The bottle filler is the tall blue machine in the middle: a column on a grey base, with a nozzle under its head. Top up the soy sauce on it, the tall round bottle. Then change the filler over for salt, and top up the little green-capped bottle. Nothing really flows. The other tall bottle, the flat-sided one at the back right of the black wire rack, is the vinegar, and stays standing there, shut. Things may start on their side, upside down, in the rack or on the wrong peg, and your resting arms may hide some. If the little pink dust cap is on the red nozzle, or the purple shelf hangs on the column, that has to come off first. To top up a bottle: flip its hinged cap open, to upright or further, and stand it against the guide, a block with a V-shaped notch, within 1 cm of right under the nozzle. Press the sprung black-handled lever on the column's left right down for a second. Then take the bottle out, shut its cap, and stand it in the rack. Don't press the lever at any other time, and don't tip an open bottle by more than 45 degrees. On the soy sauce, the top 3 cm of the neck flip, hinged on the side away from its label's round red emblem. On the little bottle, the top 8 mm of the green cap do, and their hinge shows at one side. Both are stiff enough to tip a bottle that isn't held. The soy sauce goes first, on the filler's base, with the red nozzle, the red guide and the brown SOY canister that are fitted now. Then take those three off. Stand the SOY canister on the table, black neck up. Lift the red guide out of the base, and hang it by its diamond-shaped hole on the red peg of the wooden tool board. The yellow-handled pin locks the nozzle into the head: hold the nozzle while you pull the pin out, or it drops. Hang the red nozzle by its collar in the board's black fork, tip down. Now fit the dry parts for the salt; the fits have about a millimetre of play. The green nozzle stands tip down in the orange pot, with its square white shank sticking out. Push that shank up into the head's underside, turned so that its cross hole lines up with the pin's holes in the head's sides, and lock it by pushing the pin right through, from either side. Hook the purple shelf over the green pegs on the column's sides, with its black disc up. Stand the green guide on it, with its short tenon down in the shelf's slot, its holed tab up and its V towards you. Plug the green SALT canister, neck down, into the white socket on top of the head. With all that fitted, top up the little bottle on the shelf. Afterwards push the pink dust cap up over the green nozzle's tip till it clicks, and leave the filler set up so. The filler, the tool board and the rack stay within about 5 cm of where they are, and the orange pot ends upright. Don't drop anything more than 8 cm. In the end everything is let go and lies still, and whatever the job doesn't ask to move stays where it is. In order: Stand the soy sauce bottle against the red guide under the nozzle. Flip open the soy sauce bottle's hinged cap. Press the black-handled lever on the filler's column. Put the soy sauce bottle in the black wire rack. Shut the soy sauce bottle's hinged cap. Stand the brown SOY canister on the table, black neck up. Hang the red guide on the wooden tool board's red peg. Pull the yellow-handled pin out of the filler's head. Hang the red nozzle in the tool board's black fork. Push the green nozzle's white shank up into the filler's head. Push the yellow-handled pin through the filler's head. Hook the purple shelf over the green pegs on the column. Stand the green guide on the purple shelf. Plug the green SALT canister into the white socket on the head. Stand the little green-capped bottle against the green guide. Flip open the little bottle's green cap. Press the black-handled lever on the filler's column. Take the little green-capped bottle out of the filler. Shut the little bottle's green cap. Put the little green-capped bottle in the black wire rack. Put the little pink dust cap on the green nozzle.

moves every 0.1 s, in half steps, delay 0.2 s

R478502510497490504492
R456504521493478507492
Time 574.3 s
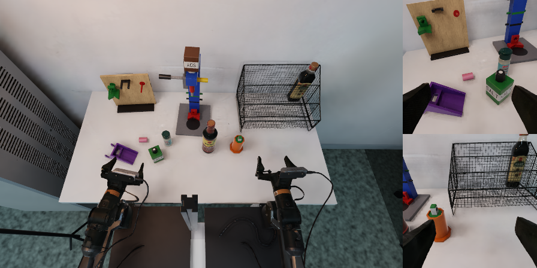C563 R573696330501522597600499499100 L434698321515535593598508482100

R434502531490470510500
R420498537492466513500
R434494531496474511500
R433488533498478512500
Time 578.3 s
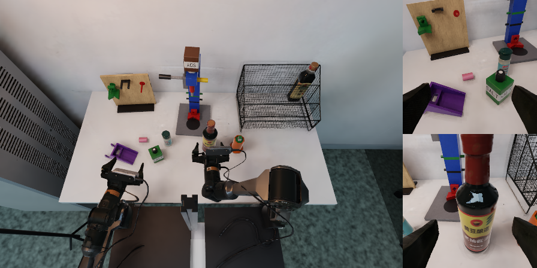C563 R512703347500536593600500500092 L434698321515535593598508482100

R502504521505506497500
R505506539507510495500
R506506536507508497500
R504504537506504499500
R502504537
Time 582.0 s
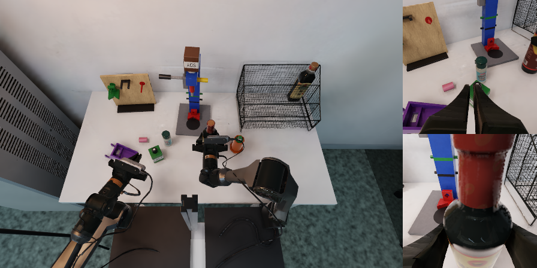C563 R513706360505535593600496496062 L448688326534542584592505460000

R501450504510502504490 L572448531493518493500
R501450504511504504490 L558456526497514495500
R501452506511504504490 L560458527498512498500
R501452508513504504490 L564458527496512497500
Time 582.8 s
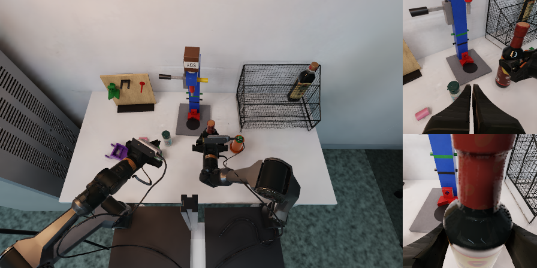C563 R513707359505538592600496497062 L467675334549546574584499445000

R480454511515482507490 L576458529496512497500
R484462511513484504490 L557468522496508499500
R481466513513478506490 L557472522496506499500
R475466514513470506490 L565472523496506501500
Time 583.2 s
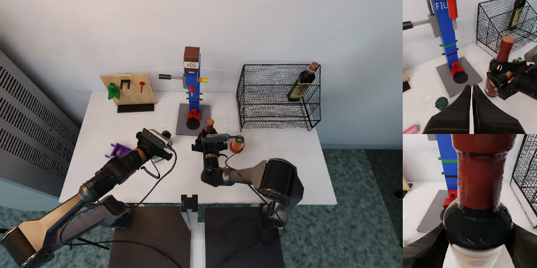C563 R510704359496536593600498505062 L477668338554546571580497441000

R475464514513472508490 L561474523496506501500
R465460512513466508490 L561476525496506501500
R459458511513460508490 L560480527496506501500
R453456512513454508490 L554486526496504501500
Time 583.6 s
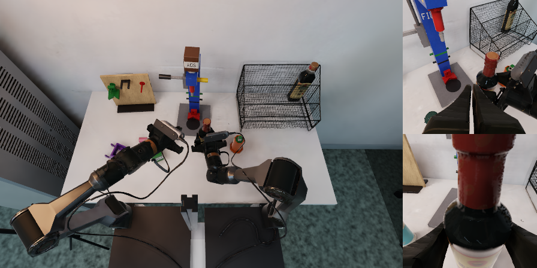C563 R505704360478537590597499524062 L488664342556548568578496438000

R449452511513452508490 L545496524495502503500
R448450509513452508490 L526504515
R450446508513456508490 L515504509
R464446508513470508490 L508504503
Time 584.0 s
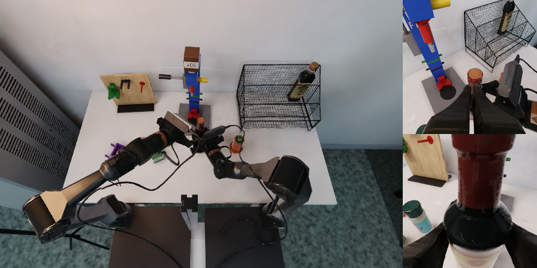C563 R498705360457539582589499546062 L494663345556549566578496437000

R468444509514476511490 L506502501
R471440513514480513490 L506502501
R471434517516482513490 L506502501
R475432518516490515490 L504502501
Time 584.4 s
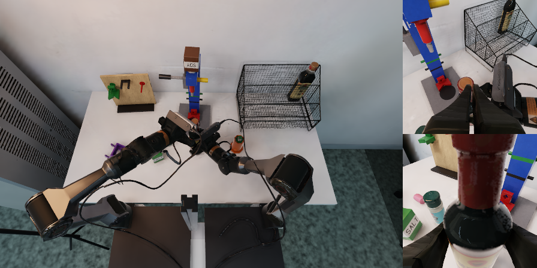C563 R493706358444542572579498562062 L494663346556550566578496437000

R473430518515492517490
R472430520513490517490
R474430522513490517490
R474430520515492517490
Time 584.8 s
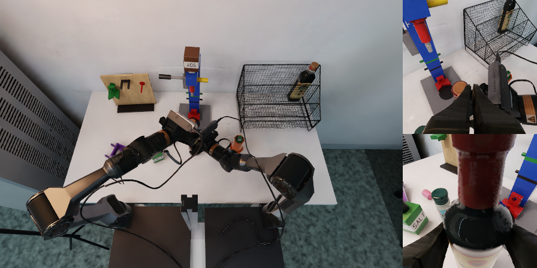C563 R490706358439543566572497569062 L495663346556550566578496437000

R475430518515492517490
R478432519515496517490
R482434521513500519490
R484434522513502519490
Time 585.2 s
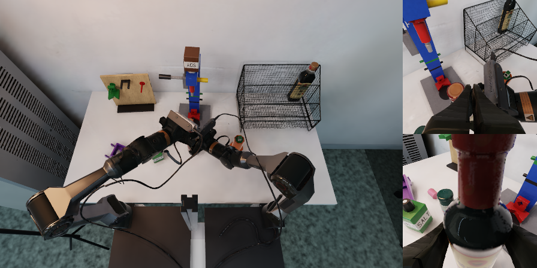C563 R489705357436544563568496573062 L495663346556550566578496437000

R486434522513504519490
R486434522513504519490
R486436522515504521490
R489440518513504519490
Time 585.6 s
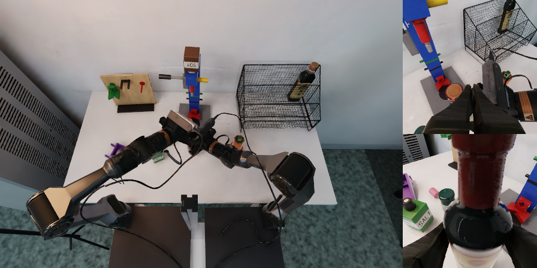C563 R488704358435543563568496573062 L495663346556550566578496437000

R492452513510502514490
R496470510507502509490
R499488504
hold
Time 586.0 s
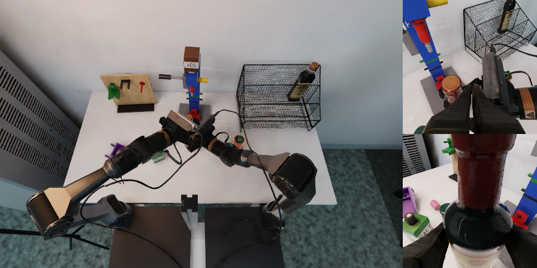C563 R487697360433535565569497572062 L495663346556550566578496437000

R502506498
R502506498
R500506498
R500506498 L508508514
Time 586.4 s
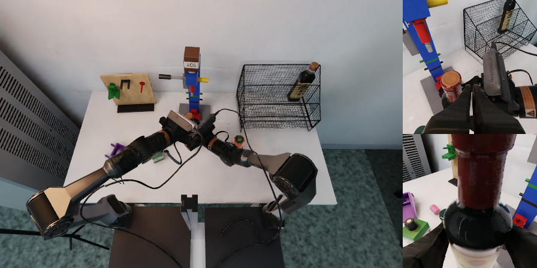C563 R487697360433534566569497572062 L495664346556550566578496437000

R500506498 L516518527
R500504498 L518520534
R500504498 L520516534
R500504498 L516508527503500494500
R500504498 L512502522503500494500
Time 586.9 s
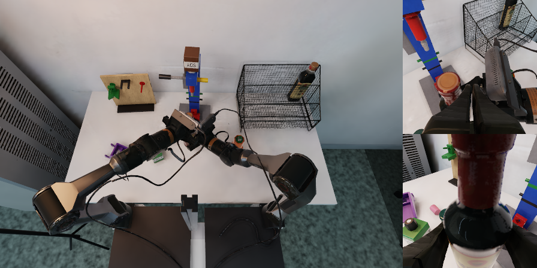C563 R487697360433534566570497572062 L497668350555552565577497437000

R500504498 L507498516503500494500
L505494509
L496492511
L487492516
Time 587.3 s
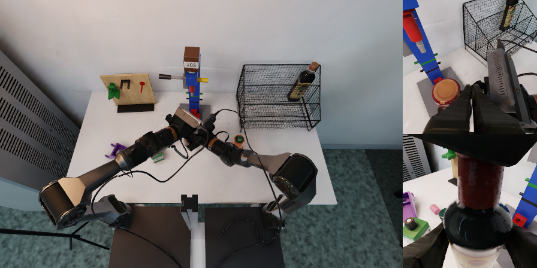C563 R487697360433534566570497572062 L499669352556552565577497436000

L485484518
L485474516
L481468517
L477466518
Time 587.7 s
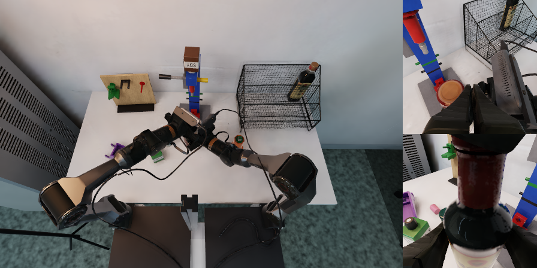C563 R487697360433534566570498572062 L497668354557551565577496436000

L470470521
L465472524
L463478524
L461484524
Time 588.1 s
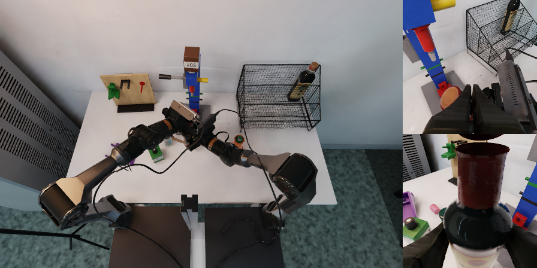C563 R487697360433535566570498572062 L495664357557551565577496436000

L464494522502498500500
L464498522
L466506520
L468512521
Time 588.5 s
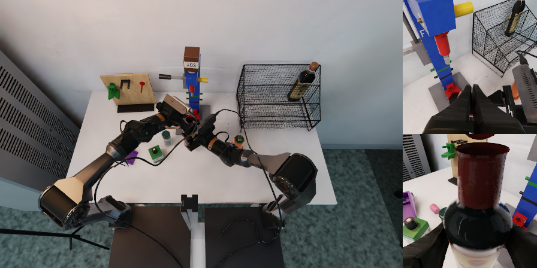C563 R487697360433535566570498572062 L489663361556550566577497437000

L473518516
L478524512
L484524509
L487522506
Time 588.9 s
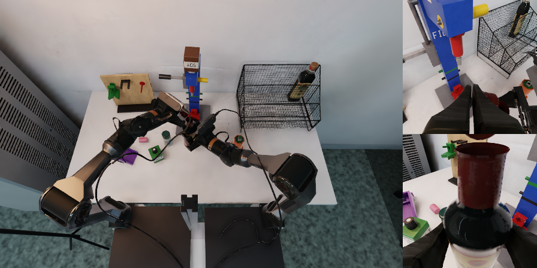C563 R487697360433535566570498572062 L485663364556549567577498436000

L491518503
L494514501
L496510499
L496510499
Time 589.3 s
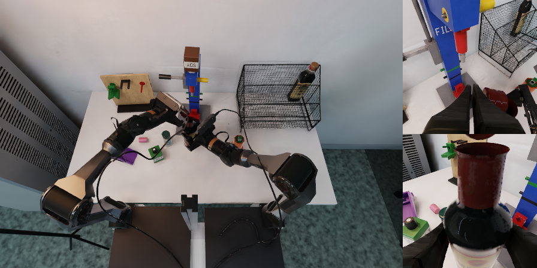C563 R487697360433535566570498572062 L484665365557549566577498436000

L494496497
L496480497
L496474497
L496468499
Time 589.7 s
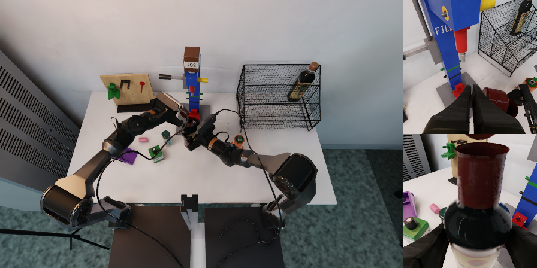C563 R487697360433535566570498572062 L484665365557550565577496436000

L496476499
L496482499
L496488499
L496488499
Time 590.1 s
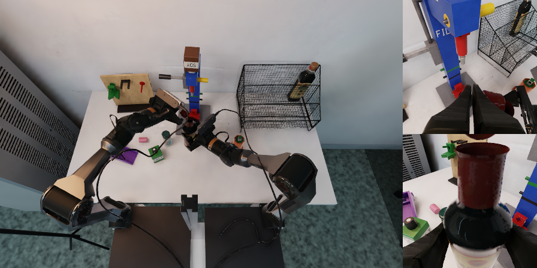C563 R487697360433535566570498572062 L484662365556551565577496436000

L496488499
L496488499
L496490499
L498492500
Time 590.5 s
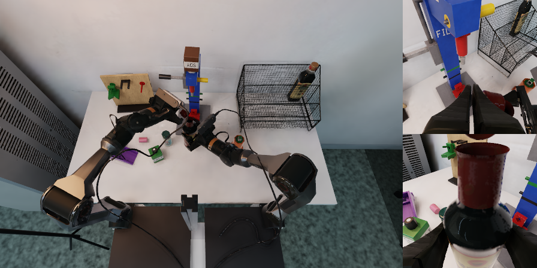C563 R487697360433535566570498572062 L484662365556551565577496437000

L498492500
L500494500
hold
hold
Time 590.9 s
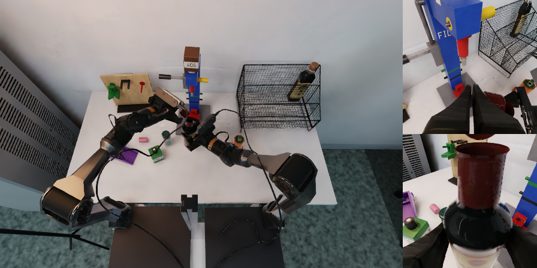C563 R487697360433535566570498572062 L483661365556550566577496437000

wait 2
L519494487
L537488474
L549490466
L549494466
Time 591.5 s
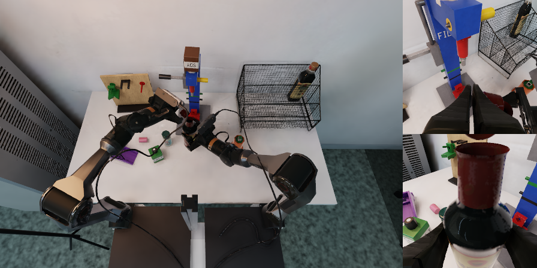C563 R487697360433535566570498572062 L485661363556551565577495437000

L542504471
L537514474
L525528482
L519538487
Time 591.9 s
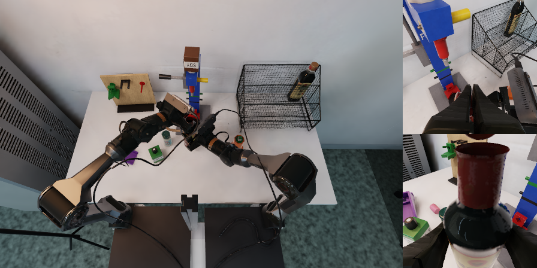C563 R487697360433535566570498572062 L493661357556551566578496437000

L511538494
L509534497
L506522499
L506514499
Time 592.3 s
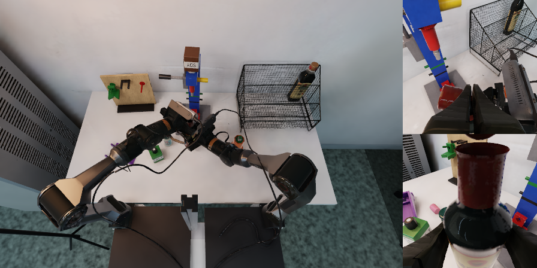C563 R487697360433535566570498572062 L494666356555551566578496438000

L499510508
L489510516
L482508521
L479506527
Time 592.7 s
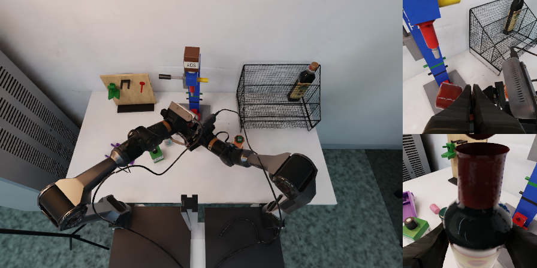C563 R487697360433535566570498572062 L494666356556550566578496437000

L479508525
L479512525
L484516522
L489518518
